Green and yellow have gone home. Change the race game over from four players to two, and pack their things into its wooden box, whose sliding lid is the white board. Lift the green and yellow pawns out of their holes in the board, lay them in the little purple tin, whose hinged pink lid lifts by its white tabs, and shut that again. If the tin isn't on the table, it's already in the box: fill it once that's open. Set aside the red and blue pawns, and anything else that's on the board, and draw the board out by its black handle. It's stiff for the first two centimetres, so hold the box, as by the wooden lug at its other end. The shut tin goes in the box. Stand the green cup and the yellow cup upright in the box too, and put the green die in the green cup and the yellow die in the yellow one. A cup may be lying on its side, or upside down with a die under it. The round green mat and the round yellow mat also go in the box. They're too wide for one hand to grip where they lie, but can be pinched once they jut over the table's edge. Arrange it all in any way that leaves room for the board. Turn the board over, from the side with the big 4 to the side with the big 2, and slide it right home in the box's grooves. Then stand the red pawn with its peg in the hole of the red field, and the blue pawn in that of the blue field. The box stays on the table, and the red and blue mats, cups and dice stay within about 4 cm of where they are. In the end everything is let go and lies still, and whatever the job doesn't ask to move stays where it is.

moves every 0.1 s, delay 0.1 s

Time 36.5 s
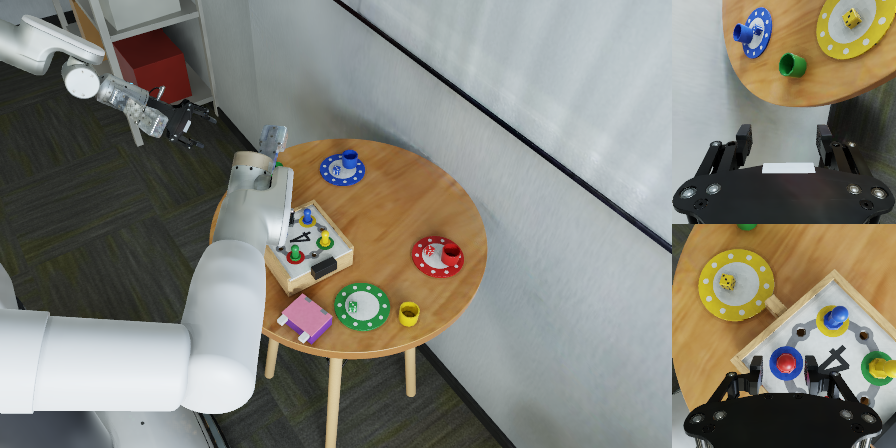C548 R477702432507587549401499517034e470629321 L436693488574564521547428551052e318609474

hold
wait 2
R500504501
R500506502
R499506501
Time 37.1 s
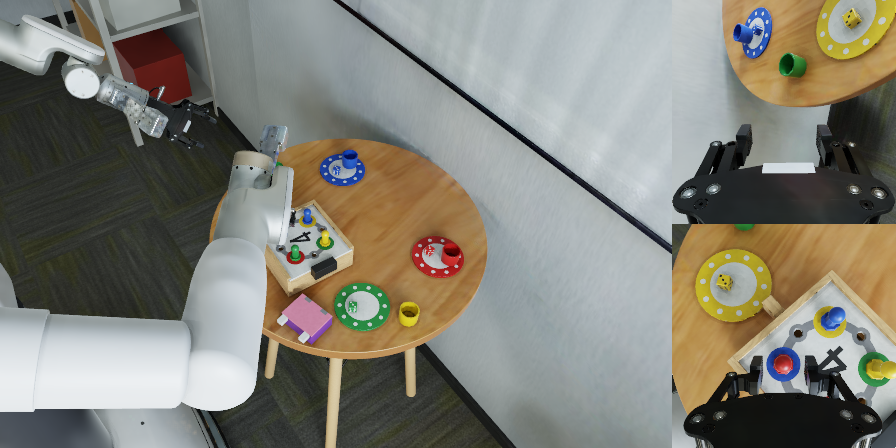C548 R478703433508587549401500517034e470629322 L436693488574564521547428551052e318609474

R498507501
R499509502
R498508502
R498508501
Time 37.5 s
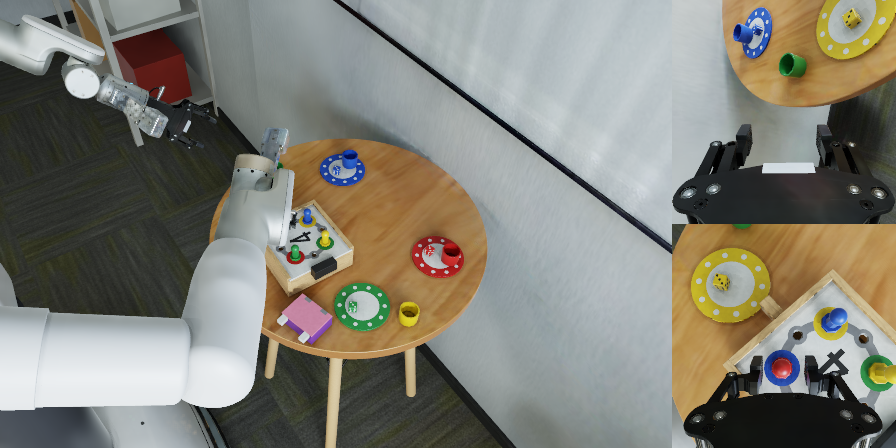C548 R478705433508587549401500517034e470629323 L436693488574564521547428551052e318609474

R498508501e500498504
R498507501e500497504
R500506502
R500506503
